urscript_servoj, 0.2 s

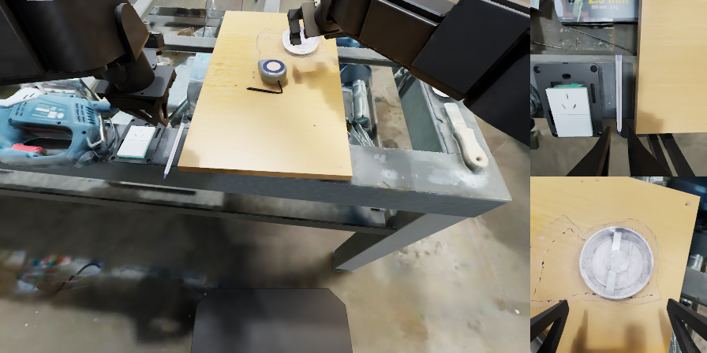R joints -71 15 73 -56 -68 -23 51, 804 -89 60, 60 16 -78, 26 -96 0, 98. L joints 86 -46 -97 113 99 62 -69, 521 217 69, 5 -1 -100, -9 -100 0, 16. Torso joints 40. Base. Camera 218 26 389, 50 0 -87, 0 -100 0
servoj([-1.2336, 0.2609, 1.2715, -0.9744, -1.1939, -0.3993, 0.8826]) # right
rq_move(5) # right
servoj([1.4929, -0.8051, -1.7000, 1.9787, 1.7284, 1.0742, -1.2055]) # left
rq_move(214) # left
set_torso([0.040])
set_base([0.000, 0.000, 0.0000])

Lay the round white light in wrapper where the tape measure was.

servoj([-1.2232, 0.2315, 1.2715, -0.9006, -1.1939, -0.3746, 0.8524]) # right
rq_move(0) # right
rq_move(212) # left
set_base([0.000, 0.000, -0.0002])
